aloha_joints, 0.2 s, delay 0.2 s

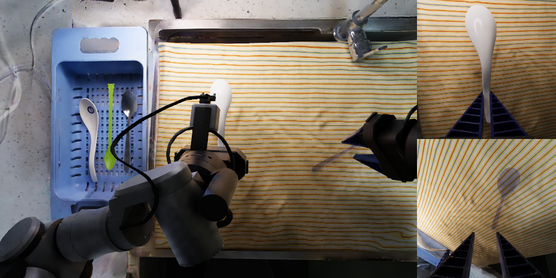R joints -19 -59 11 -116 -79 84 -8, 307 -215 84, 9 36 -93, -74 -60 -31, 36. L joints -34 23 -44 -125 23 104 25, 306 21 58, 34 -16 -93, -6 -99 15, 11. Camera 296 2 870, 4 5 -100, 0 -100 -5
[-0.592, 0.396, -0.768, -2.176, 0.404, 1.823, 0.439, 0.11, -0.325, -1.027, 0.197, -2.016, -1.372, 1.469, -0.136, 0.35]

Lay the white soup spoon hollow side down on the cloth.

[-0.733, 0.365, -0.935, -1.992, 0.415, 1.837, 0.356, 0.00, -0.530, -0.964, 0.413, -2.025, -1.165, 1.653, 0.198, 0.36]
